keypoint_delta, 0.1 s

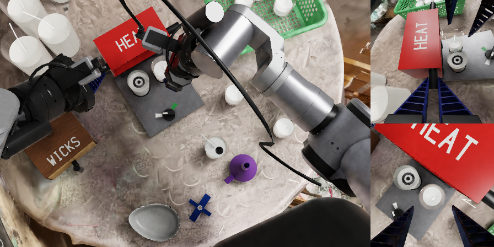R -34 947 328, -43 89 16, 34 0 94, 71. L -186 909 302, 52 64 56, 51 30 -81, 17. Camera 1044, 0 98 20, 100 0 0

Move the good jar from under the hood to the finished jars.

R489518504505501508497502489 L500500500491495514509505486
